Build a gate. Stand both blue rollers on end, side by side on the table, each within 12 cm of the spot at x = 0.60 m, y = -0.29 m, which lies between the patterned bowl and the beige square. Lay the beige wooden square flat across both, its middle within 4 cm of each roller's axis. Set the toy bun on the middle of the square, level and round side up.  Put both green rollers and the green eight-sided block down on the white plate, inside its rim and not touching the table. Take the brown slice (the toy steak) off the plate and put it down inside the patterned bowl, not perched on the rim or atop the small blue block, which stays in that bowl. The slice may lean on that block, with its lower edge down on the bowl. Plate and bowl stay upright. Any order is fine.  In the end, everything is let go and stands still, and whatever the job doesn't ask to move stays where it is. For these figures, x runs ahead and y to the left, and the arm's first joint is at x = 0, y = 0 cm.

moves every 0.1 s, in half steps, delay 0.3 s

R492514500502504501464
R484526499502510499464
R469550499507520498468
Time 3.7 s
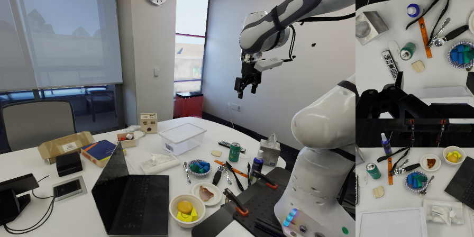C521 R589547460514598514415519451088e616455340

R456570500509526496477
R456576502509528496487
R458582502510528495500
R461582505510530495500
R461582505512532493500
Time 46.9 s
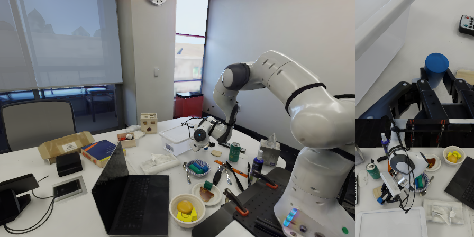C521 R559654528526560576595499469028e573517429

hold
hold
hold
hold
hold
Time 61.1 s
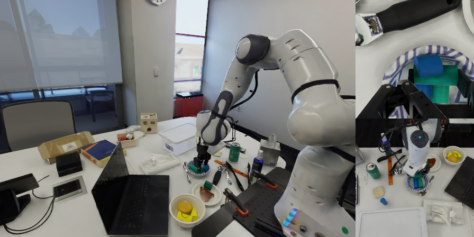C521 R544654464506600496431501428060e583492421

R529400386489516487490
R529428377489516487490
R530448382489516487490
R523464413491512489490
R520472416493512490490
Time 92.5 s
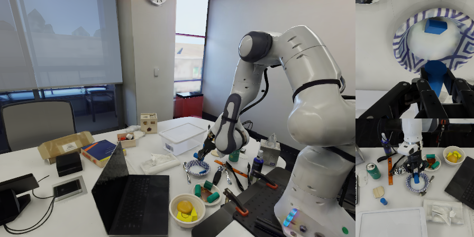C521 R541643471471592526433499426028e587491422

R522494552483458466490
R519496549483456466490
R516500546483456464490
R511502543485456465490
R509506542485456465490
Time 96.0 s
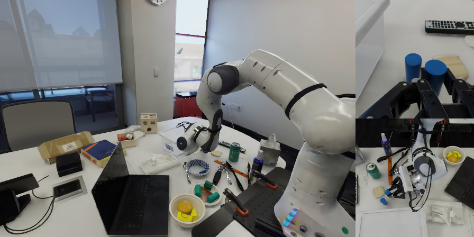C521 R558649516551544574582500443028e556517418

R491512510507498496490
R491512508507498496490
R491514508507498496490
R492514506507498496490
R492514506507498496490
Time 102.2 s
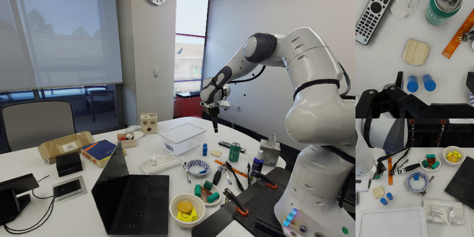C521 R573622518520598495479499402087e592494425

R509578519507526512500
R508568521505524510500
R508564521505522510500
R511562520506520508500
R511556520506520508500
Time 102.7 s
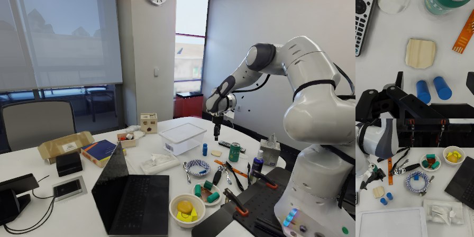C521 R576637520508600496464499407087e597502430

R510548517505518506500
R508542515505516506500
R508538515503514505500
R506536514503512505500
R508536515503512505500
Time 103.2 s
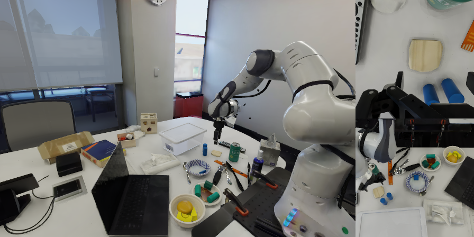C521 R577645521504600498457499410087e599507432

R509536513503512503500
R509532513503512503500
R507526510503510503500
R505522510502510501500
R505518510502508501500
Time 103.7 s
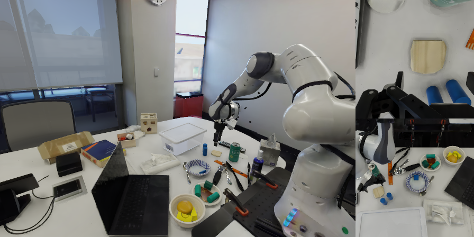C521 R577648522501600499455499411087e600509433

R506516508502508501500
R506516508502508501500
R505516506
R505512506
R503508505
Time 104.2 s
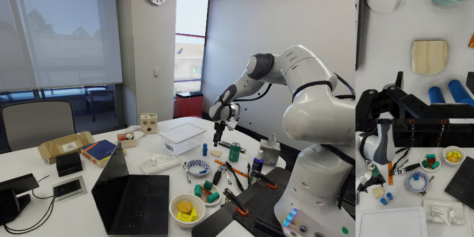C521 R578649522500600499452500412087e600510433

hold
hold
hold
hold
R501498496
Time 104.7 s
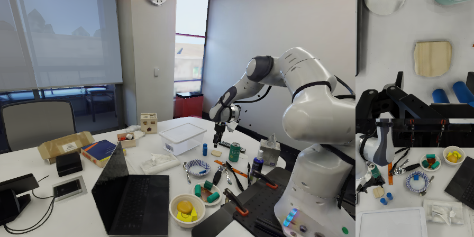C521 R578651523500600500450500413087e600512434

R501498496
R503498497
R503498497
R503498497
R503498497
R501498496
R501498496
R501498496
R501498496
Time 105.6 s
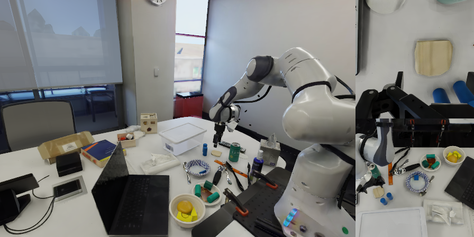C521 R578651523500600500451500413087e600513434

R501498496
R501498496
R501498496
R502522501498498499500
R501542502498496499500
R501544504
R502556507500494500500
R502556513502492501500
R503550518504492501500
R502546521504492501500
R502542521504494501500
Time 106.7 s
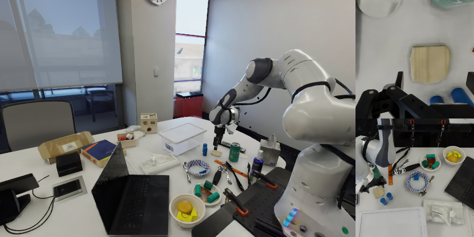C521 R578657521501600498452499412087e600515434

R502536521504494501500
R500534521504494501500
R501534519504494501500
R501528519504494501500
R501526519504494501500
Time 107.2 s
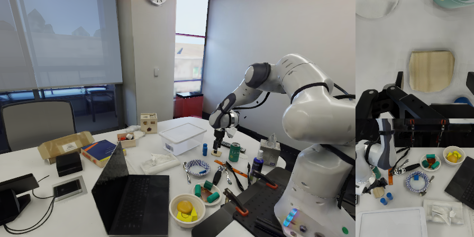C521 R578662520501600498452498412087e600520435

R503524520504494499500
R501524517504494499500
R502522515504494499500
R502520515504494499500
R504518516504494499500
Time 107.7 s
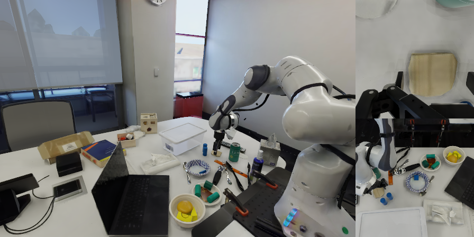C521 R578664520500600498452498412087e600522436

R504516516504494499500
R503514518504494499500
R503514518504494501500
R502514515
R502514513
R501510511
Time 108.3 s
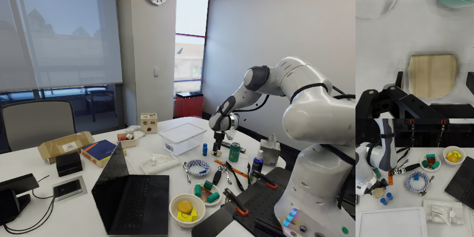C521 R578665520500600499453499412087e600523436

R498506508
R496502505
R496498501
R496496499
R497496497
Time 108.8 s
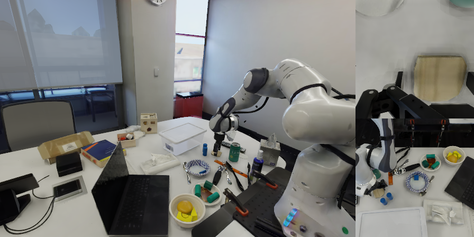C521 R579667522500600500455500411087e600525436

R497498497
R499498496
R499498496
R501498496
R501498496
R501498496
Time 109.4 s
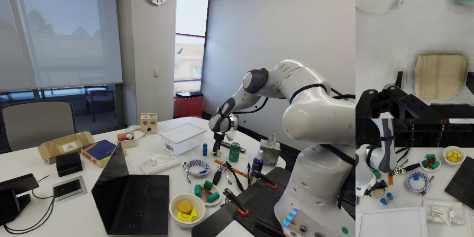C521 R578667523500600500455500411087e600525436

R501498496
R501498496
R501498496
R501498496
R501498496
R501498496
R501498496498500499460
R501498496498500499460
R501496498498500499460
R501496498498500499460
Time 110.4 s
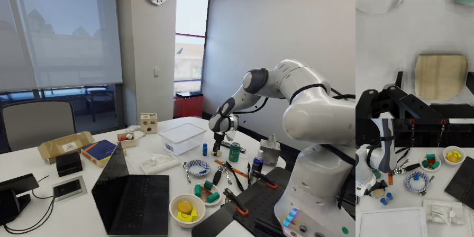C521 R579667522500600500455500411084e600525436

R502496494499500498460
R502498492498500499460
R502496494498500499460
R501496496
R501494498
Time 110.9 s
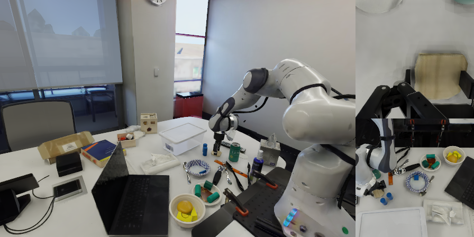C521 R578667522500600500455500411068e600524436

R501494498
R501494498
R501486498
R501480496
R502456494
R502434492
R498402491
R496378491
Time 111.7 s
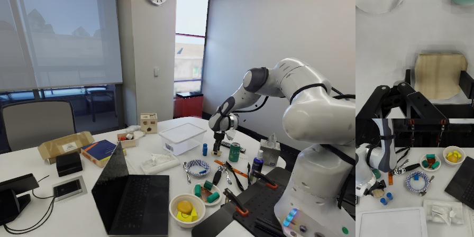C521 R578665522500600500455500411068e600521435

R480368490498504499490
R462366487498506501490
R438398484498510501490
R419434485498514501490
R425468487498514499490
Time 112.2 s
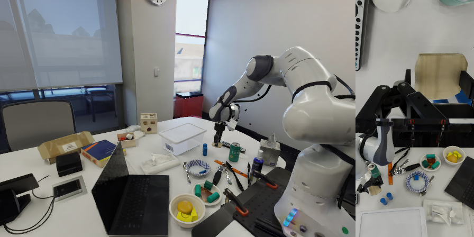C521 R577645524501600500455501411068e599510433

R427512492498512499490
R438536497500512500490
R451550505500512500490
R465548513500510500490
R475550522502510499490
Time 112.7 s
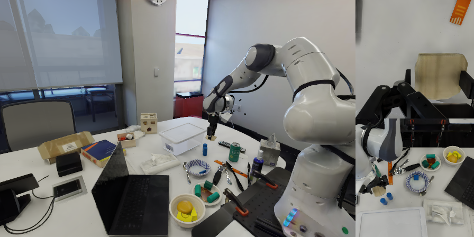C521 R563636521500600499451499413068e595503430

R482548528504508499490
R483548529504508499490
R485540529504508501490
R490538528506506502490
R492534529506506502490
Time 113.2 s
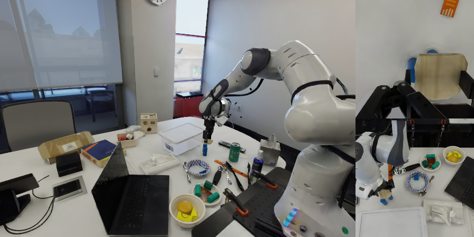C521 R559642518501600497449498414068e592506431

R492530527506506502490
R492530527506506500490
R492530527506506500490
R492530527506506500490
R490530526508506502490
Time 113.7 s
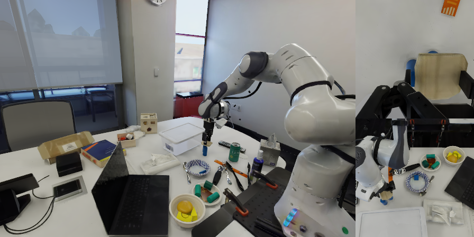C521 R559645518501600497449497414068e591509432

R490528526508504502490
R492528527508504502490
R492524527506504502490
R492520527506504500490
R492518527506504500490
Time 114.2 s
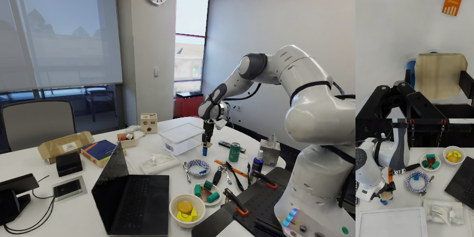C521 R558647518501600497449498414068e591510432

R493518525506504500490
R493518525506504500490
R495518524506504500490
R497514518
R499508510
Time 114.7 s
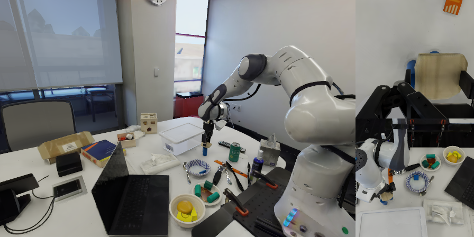C521 R558648520500600498448498414068e591512432

R501502504
R503498503
R504496499
R502496499
R503496497
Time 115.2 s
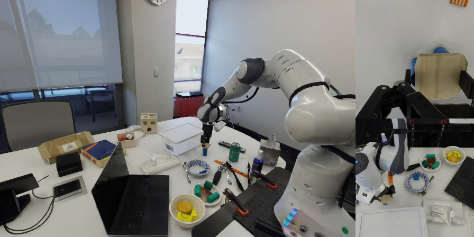C521 R557651522500600500447500415068e590515433

R503496497
R501496496
R501496496
R501496496
R501496496
R501496496
R501496496
R501496496
R501496496
R501496496
R502498494
R502498494
R502500494
R501500496
hold
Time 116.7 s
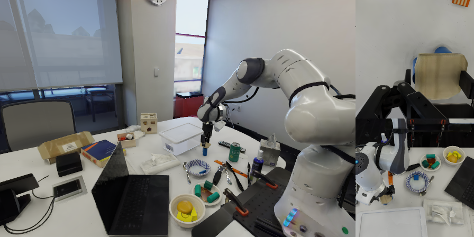C521 R557650522501600500447501415068e590514433

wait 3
R502502501
R502506501
R500506500
R500506500
R499504502499500502516
R499504502499500502516
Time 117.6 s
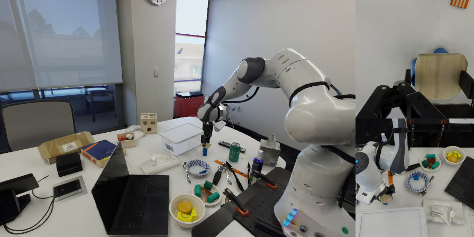C521 R558650521501600500447500415068e590514433

R498504501499500502516
R498504501499500502510
R496504501
R496504501
R496504501
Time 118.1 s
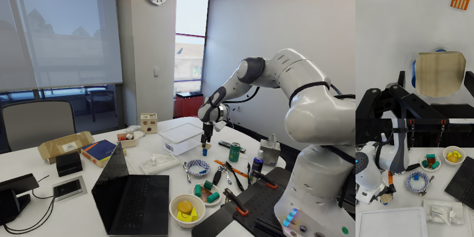C521 R558650521501600500447500415084e590514433

R496504501
R496504501
R498504501
R498504501
R499504502
R499494502
R499482502
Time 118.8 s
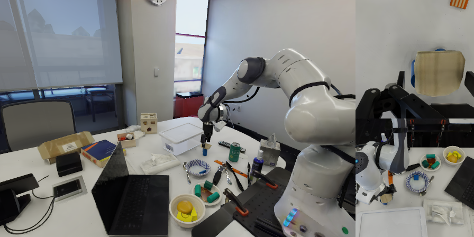C521 R558650521500600499447500415084e591514433

R499452498
R500422494
R498414464499502498500
R499414431497506495500
R502436428495506494500
R501460409495508494492
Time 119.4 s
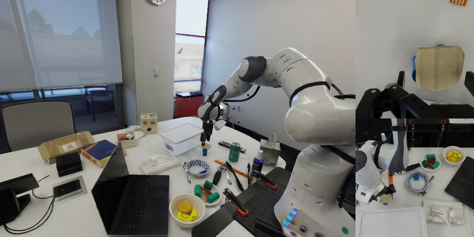C521 R557645523499600501447500415084e591511432

R502480401497510495492
R498492391499512496494
R500492415501510496500
R502490413502510494500
R504488414502512492500
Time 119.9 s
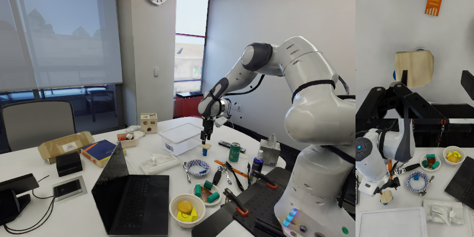C521 R555641509500600497444498417076e591500428

R505488404502512492500
R506486423504510493500
R506484421504510493500
R507484419504512493500
R508488409504512493500
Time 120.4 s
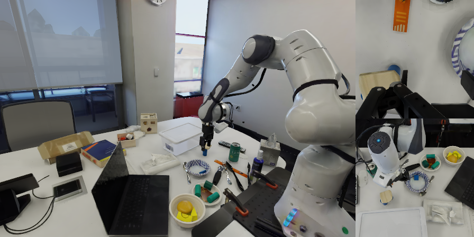C521 R553643493501600495440496420075e589494424

R508486427504510493500
R507486425504510493500
R508486421504510493500
R506486412504512493500
R508484429504510493500
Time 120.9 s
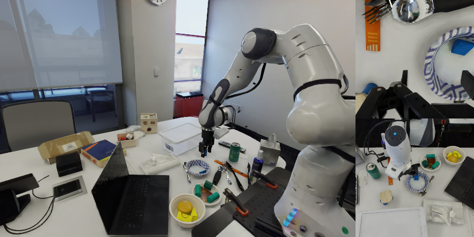C521 R551645479503600493436497423075e585489421

R506484427504510493500
R505484424506510495500
R504488414506512495500
R507486433506510495500
R506486429504510495500
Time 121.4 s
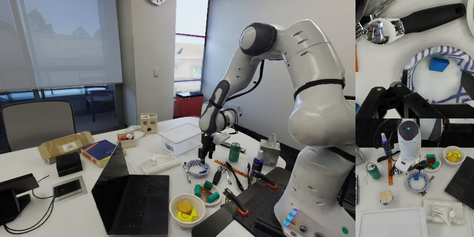C521 R550647465505600491432497426075e582486417

R505484426504510495500
R503486418504512495500
R504484437506510495500
R503486432506510495500
R502486428506512495500
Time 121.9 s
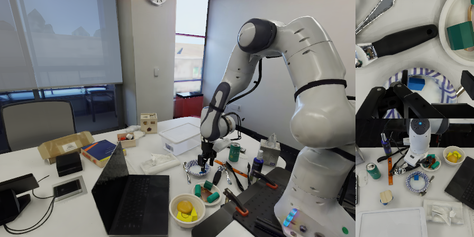C521 R549649449506599490429497430075e578484414

R501488417504512495500
R502486436505510497500
R502484442505510497500
R504484451505512497500
R505484454505512497500
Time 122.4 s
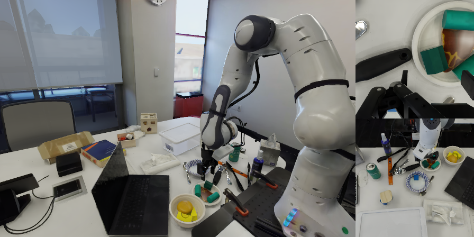C521 R548650434508599488426498432075e573483410

R503484459505512497500
R502482465504510499500
R503482476504508499500
R503480482504508499500
R502480486506508500500
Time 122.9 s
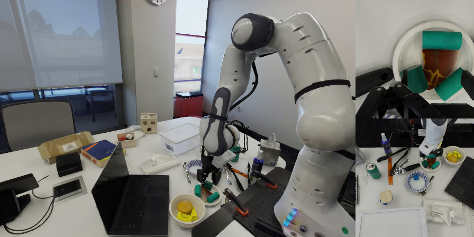C521 R547652424509599487424498435075e569482407

R500482485506508500500
R501482484506508500500
R501482484504508499500
R503482490504508499500
R502482499504506499500
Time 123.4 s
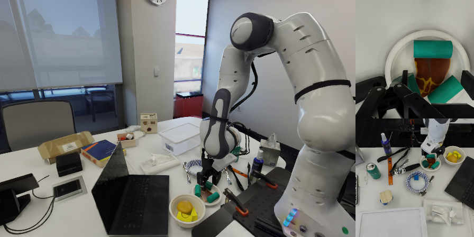C521 R547652420509599487423498436075e568482406

R501480502506506500500
R501480504506506500500
R501480504506506500500
R503480505506506500500
R503482505504504499500
R503486503
